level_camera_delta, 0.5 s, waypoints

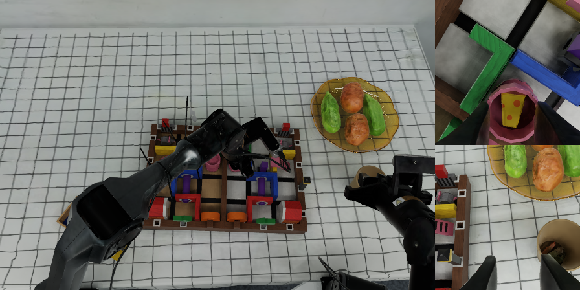R 313 625 218, 5 74 67, 100 0 -6, 27. L 64 777 328, 18 97 17, 51 5 -86, 28. Camera 866, 2 91 42, 100 -2 0

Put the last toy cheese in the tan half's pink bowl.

R500500500500500500501 L426448510495465497499
